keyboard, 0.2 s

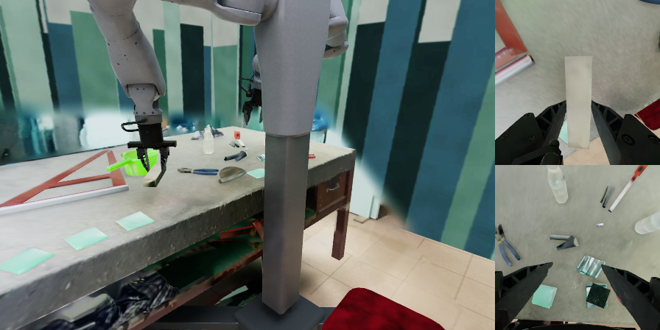R 29 206 1254, -18 97 18, 71 0 71, 81. L -288 293 828, -1 100 -1, 100 1 8, 37. Camera 384, 0 31 95, 100 0 0

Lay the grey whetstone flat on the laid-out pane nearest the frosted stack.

L> a6 f6 s53 q4 x13
